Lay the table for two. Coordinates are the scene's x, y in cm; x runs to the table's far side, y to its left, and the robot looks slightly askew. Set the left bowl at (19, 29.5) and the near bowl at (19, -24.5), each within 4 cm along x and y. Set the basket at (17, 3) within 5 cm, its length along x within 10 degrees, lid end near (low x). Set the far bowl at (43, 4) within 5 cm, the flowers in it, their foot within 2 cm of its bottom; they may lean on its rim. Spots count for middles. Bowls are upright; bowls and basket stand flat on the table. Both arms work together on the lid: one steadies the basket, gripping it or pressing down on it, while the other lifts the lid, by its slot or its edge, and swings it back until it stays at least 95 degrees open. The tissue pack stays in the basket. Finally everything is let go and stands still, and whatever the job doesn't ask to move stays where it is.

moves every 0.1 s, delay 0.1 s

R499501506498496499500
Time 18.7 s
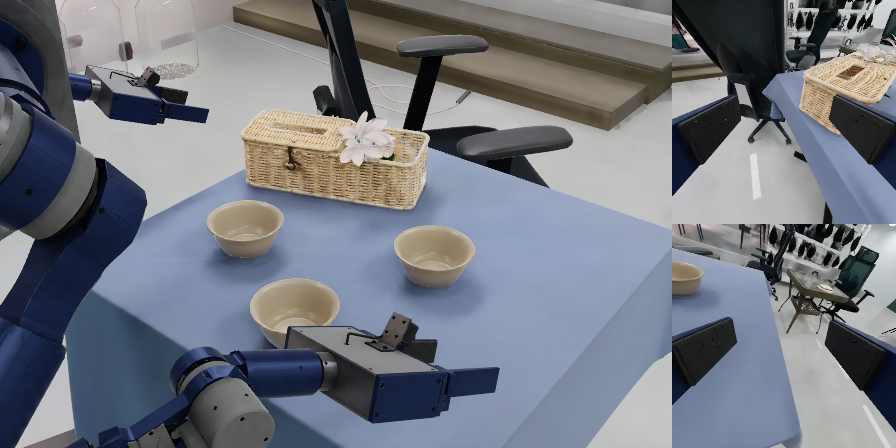C532 R536649416579537548559474423087e424631329 L437649588579536549553498415086e314634513

R500502511496491499500
R500502511496491499500
R500501512495491498500
R500501513495491498500
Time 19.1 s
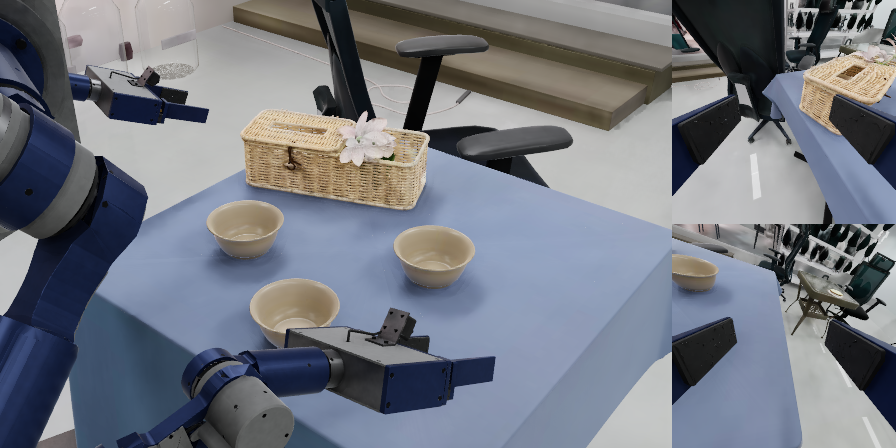C532 R535650421573539556568469433087e432629323 L437649588579536549553498415086e314634513

R501501512496491498500
R501502512495490498494
R500502513495490498494e528495491
R500501513496491499500e525496494
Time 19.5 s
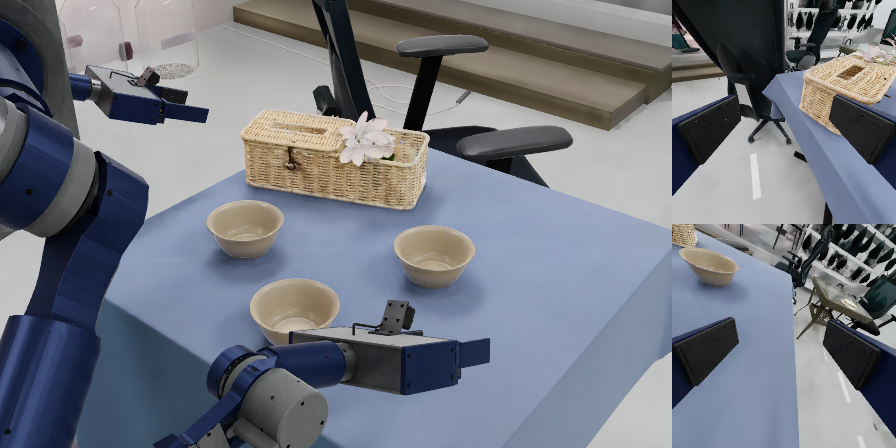C532 R534651427565541564576463446081e444627318 L437649588579536549553498415086e314634513

R500501512496491499500
R500501513495490498500
R501501512495491498500
R501501512495491498495
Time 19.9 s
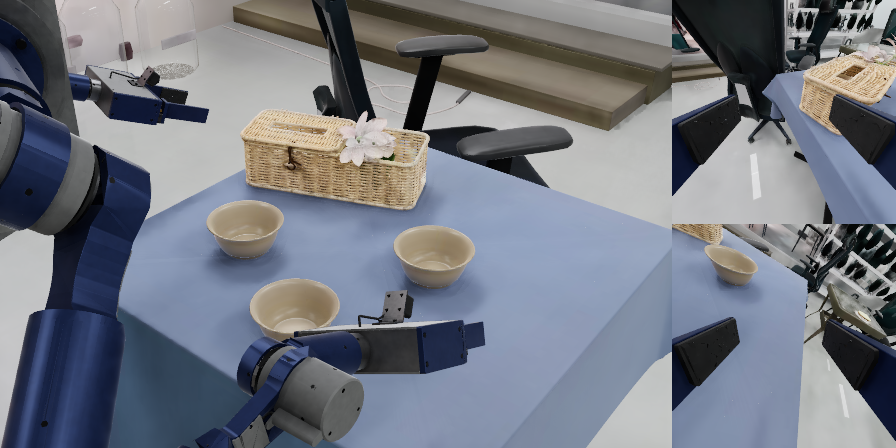C532 R534652432557544569581459458081e455624315 L437649588579536549553498415086e314634513

R501501513495490498495
R501501512496491498500
R501501512496491498500
R501502513495490499500
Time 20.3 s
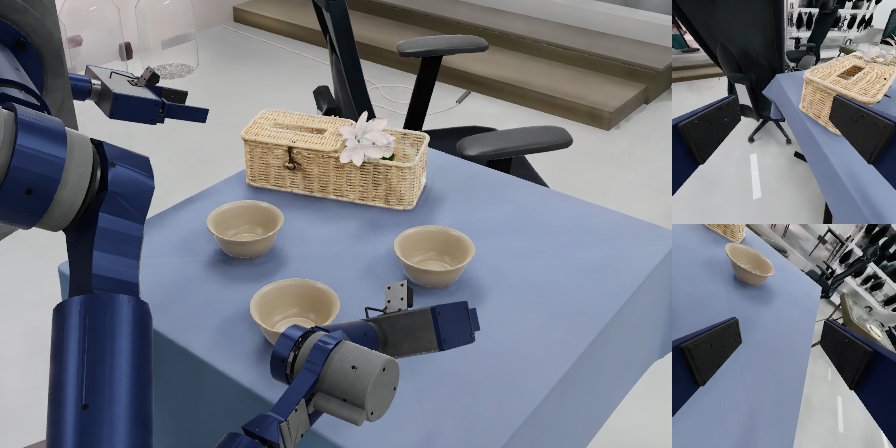C532 R533653439547549574586455475077e469618314 L437649588579536549553498415086e314634513

R501501512495491499500
R501500512496491498495
R501501513496490498495
R502501512496491498500
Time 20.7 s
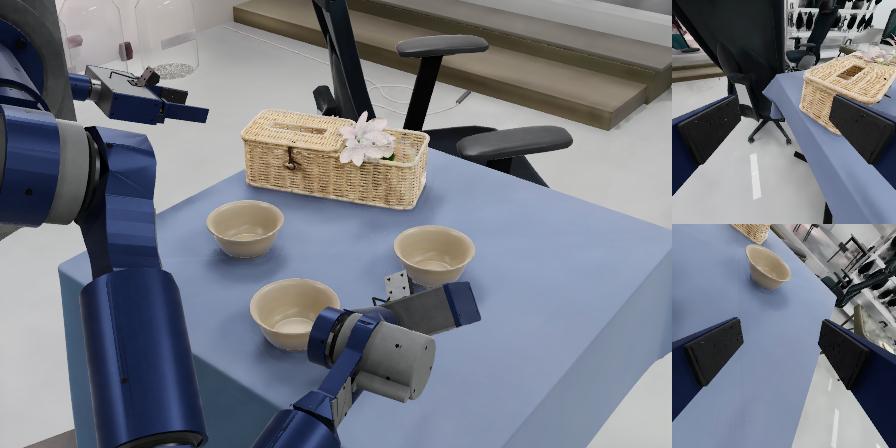C532 R531654444536553577588452492072e481613316 L437649588579536549553498415086e314634513

R502500513496491498500
R501500514495491498500
R502500513495491498500
R502500512496491499495
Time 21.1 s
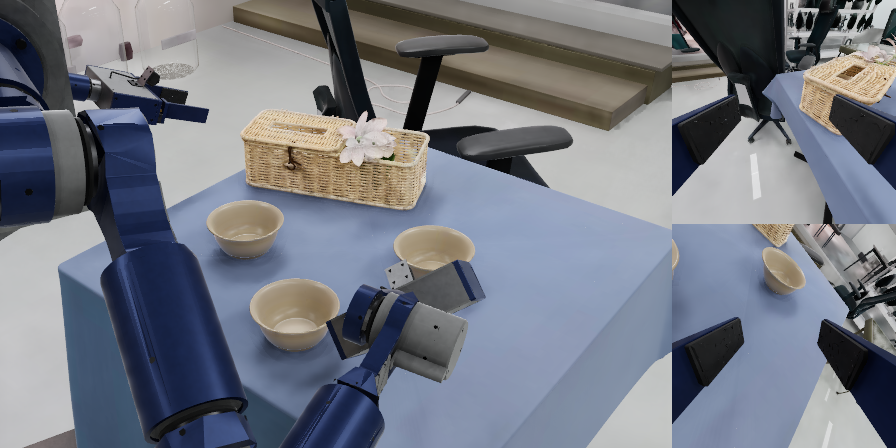C532 R531655450526558577586450508072e490611321 L437649588579536549553498415086e314634513

R502500513496491499495
R501500513496491499500
R501501513496491498500
R501501514496491498500
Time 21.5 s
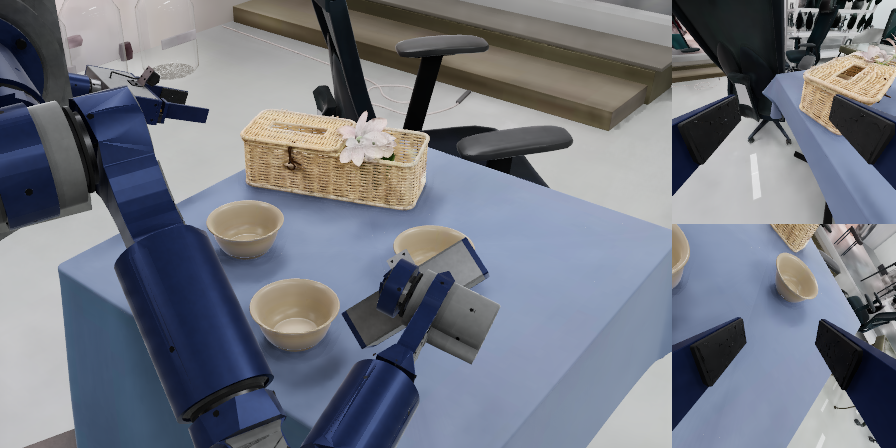C532 R530656455516562577583449524068e496612328 L437649588579536549553498415086e314634513

R501500512496491499500
R502500513496491499495
R502500514496491498495
R501500513496492498500
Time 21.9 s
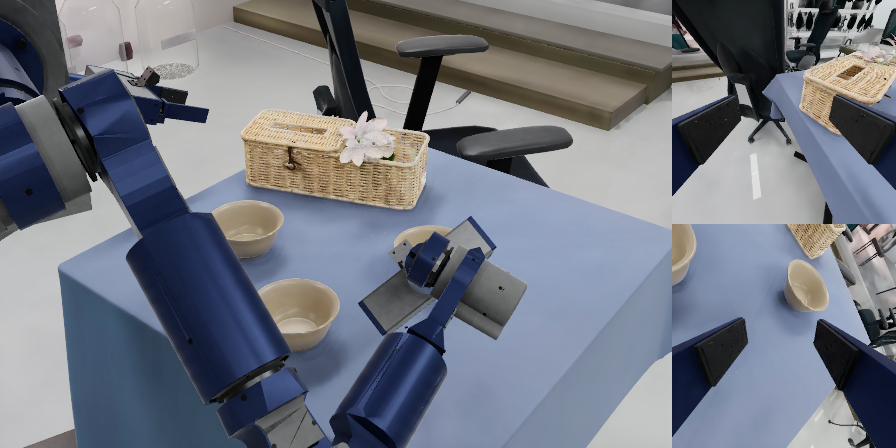C532 R530657460507566574578450537064e500614335 L437649588579536549553498415086e314634513

R501501512496491499500
R501501513496490499500
R502501512496492499500
R501500513496492498495
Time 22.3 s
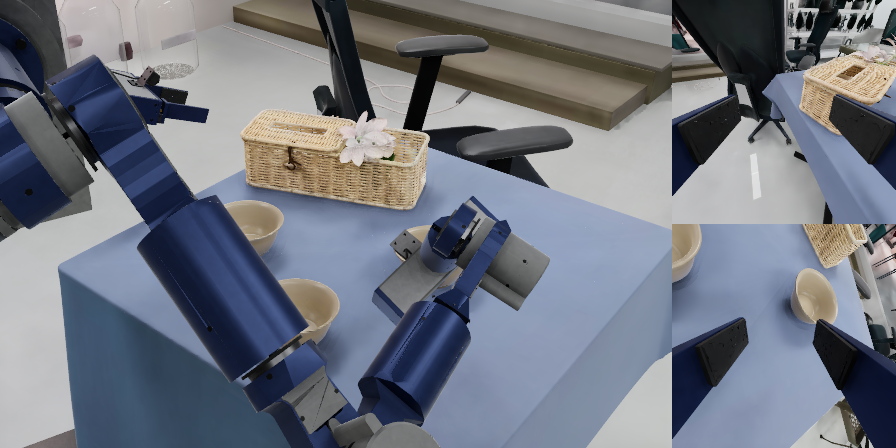C532 R529658466497571570570451553063e505615346 L437649588579536549553498415086e314634513

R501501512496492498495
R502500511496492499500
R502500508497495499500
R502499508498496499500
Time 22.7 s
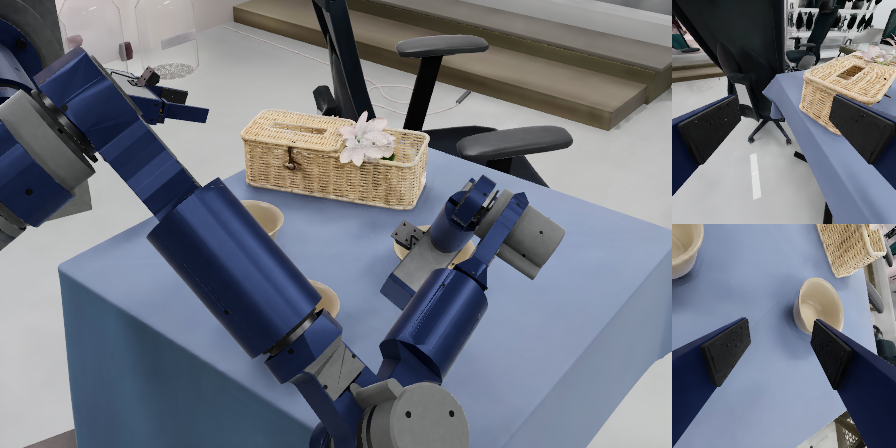C532 R528658471491575565562453563058e509614356 L437649588579536549553498415086e314634513

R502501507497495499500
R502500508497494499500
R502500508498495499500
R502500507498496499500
